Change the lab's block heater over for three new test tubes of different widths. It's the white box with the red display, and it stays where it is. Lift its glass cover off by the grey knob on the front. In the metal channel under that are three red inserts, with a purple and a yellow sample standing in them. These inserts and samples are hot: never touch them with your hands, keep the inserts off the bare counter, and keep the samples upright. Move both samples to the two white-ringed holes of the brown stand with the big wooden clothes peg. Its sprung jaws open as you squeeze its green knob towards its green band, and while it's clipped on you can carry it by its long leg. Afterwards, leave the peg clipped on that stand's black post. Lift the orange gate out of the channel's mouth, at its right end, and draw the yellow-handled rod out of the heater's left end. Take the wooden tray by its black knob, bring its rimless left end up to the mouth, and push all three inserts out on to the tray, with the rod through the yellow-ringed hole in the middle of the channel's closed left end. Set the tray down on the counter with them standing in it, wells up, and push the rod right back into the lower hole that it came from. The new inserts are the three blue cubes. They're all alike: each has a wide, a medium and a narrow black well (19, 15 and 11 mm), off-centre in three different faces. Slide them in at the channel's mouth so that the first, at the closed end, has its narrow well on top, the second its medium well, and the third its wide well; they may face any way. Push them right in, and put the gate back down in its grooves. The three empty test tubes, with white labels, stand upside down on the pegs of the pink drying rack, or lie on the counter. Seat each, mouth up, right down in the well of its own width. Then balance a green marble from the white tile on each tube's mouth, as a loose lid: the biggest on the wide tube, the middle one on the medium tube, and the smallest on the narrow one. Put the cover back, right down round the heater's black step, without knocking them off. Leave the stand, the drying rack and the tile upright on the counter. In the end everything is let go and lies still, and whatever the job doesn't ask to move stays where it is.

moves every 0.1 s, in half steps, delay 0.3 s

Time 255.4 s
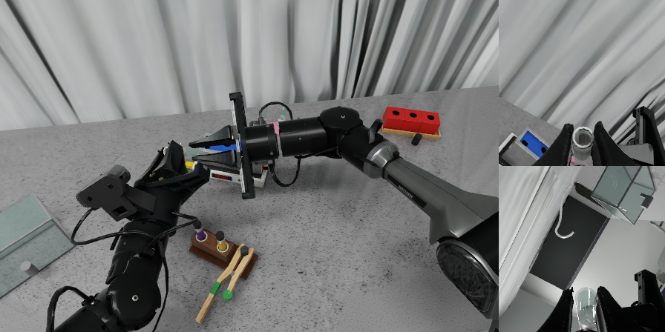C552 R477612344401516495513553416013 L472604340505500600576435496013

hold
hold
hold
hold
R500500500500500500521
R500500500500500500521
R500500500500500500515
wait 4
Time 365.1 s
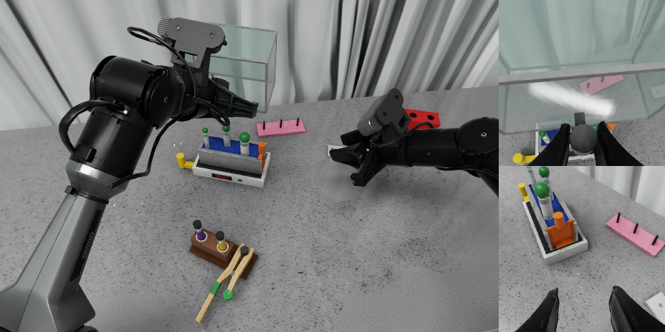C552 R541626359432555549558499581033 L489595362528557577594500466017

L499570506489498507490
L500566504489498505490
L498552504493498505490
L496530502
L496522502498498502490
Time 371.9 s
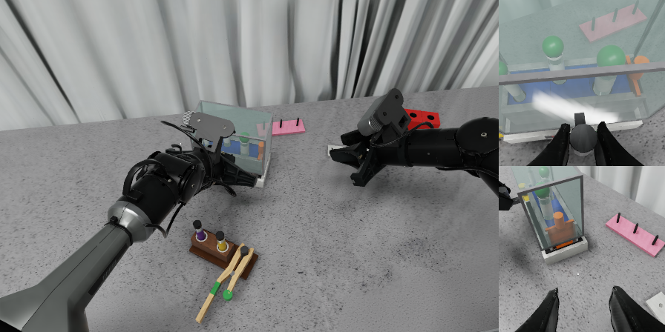C552 R541626359432555549558499581033 L489639362526565572594501465017

L495508507
L495508507
L497506506
L500506502
L500502502
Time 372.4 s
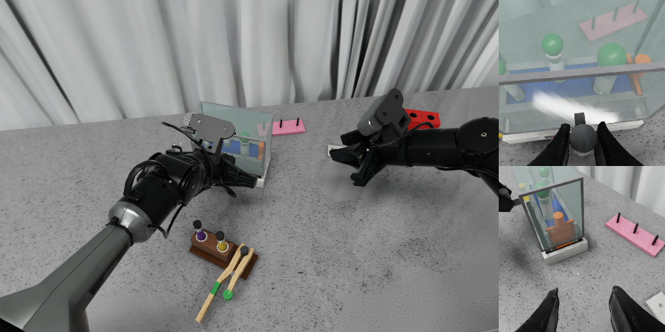C552 R541626359432555549558499581033 L489640362526565572594501465017

hold
hold
L496502502500498500490
L492504501
L492508501
L494512501
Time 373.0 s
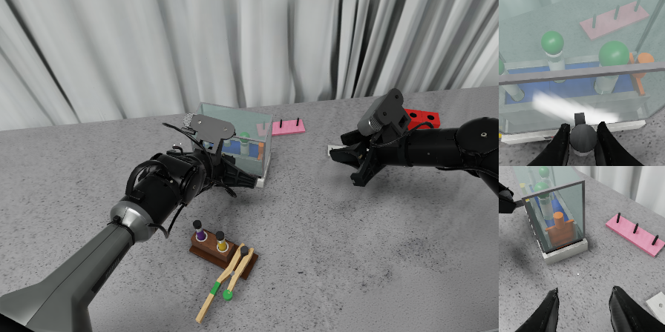C552 R541626359432555549558499581033 L489641362526565571594501466017

L498512500
L500512500
L500514500
L500518500
L500518498
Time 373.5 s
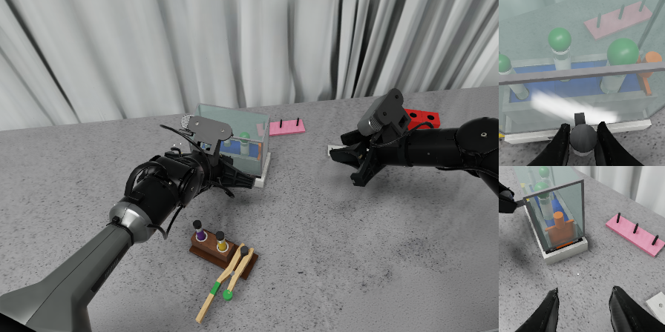C552 R541626359432555549558499581033 L488642363525564572594500467017

L500516498
L500510500
L498506500
L498506498
L498506498
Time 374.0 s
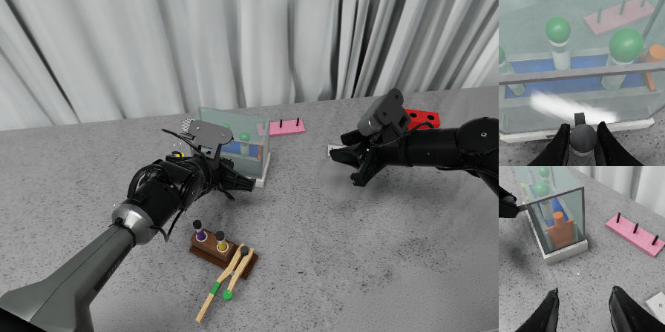C552 R541626359432555549558499581033 L488645363526564572594500467017

L498506498
L498506498
L500506498
L500506498
L500504498
L498504500
L500504500
L500504498
L498504500
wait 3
L500502500500500500519
L500502500500500500519
L500504498498500500515
L499508494
L501508494
L501508494
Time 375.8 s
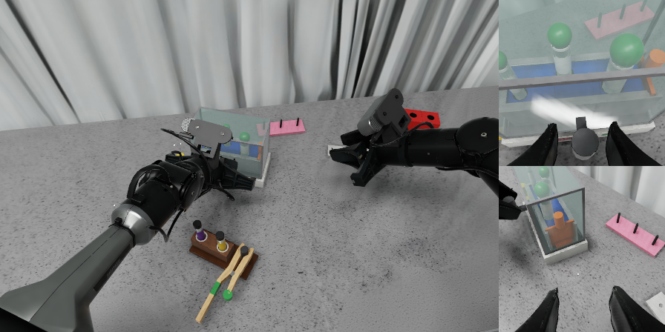C552 R541626359432555549558499581033 L488644364526563573594500467034

L501506494
L494492481
L490476469
L485456458
L484440452
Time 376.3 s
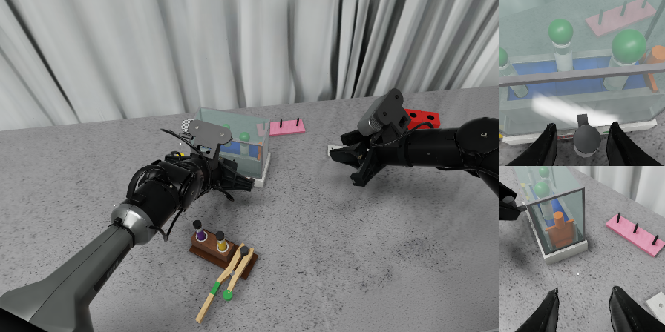C552 R541626359432555549558499581033 L488644363525564572594501466035

L480426445
L481420439
L487446456
L497474477
L505494495
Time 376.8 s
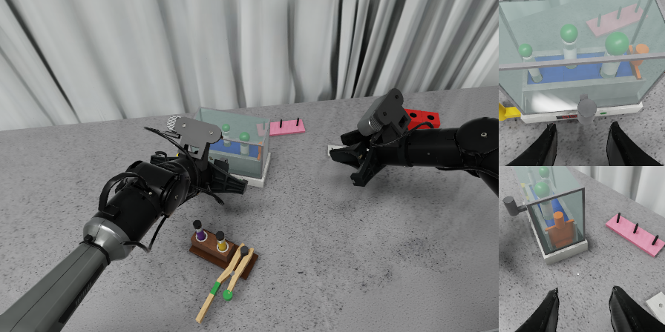C552 R541626359432555549558499581033 L484633354525564573594500467035

L508500501
L508498503
L506498503
L504500502
L504502502
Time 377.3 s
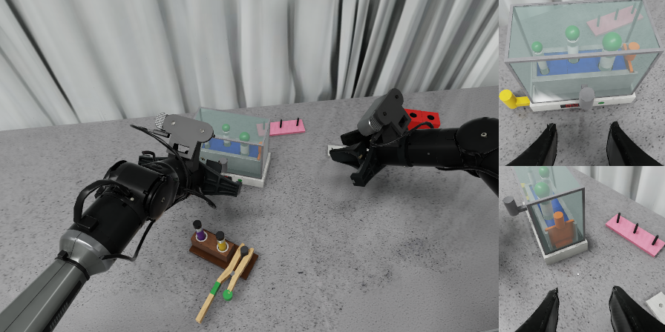C552 R541626359432555549558499581033 L482628350525564572594500467035

L502504502
L502504500
hold
hold
hold
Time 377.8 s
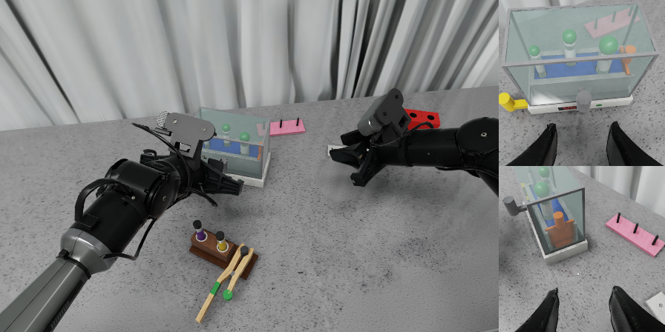C552 R541626359432555549558499581033 L483628350525564572594500467035

hold
hold
hold
hold
hold
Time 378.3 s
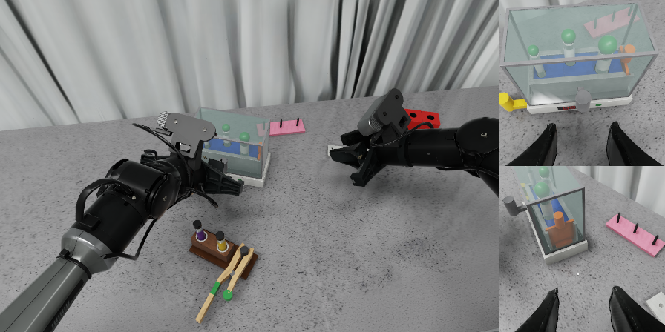C552 R541626359432555549558499581033 L483628350525564572594500467035

hold
hold
hold
hold
hold
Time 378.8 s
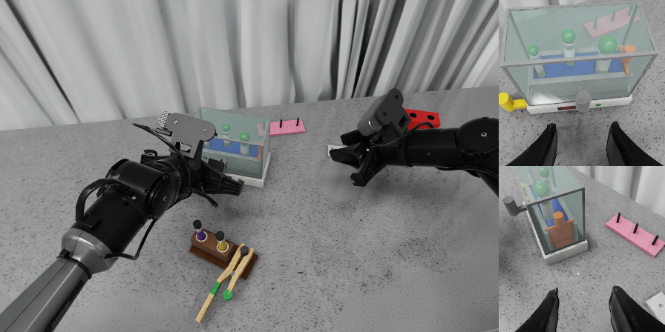C552 R541626359432555549558499581033 L483628350525564572594500467035

hold
hold
hold
hold
hold
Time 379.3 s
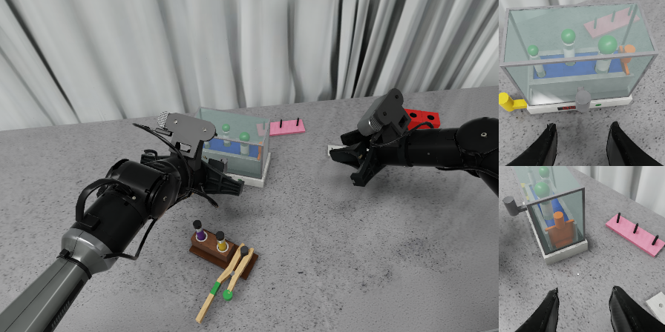C552 R541626359432555549558499581033 L483628350525564572594500467035

done
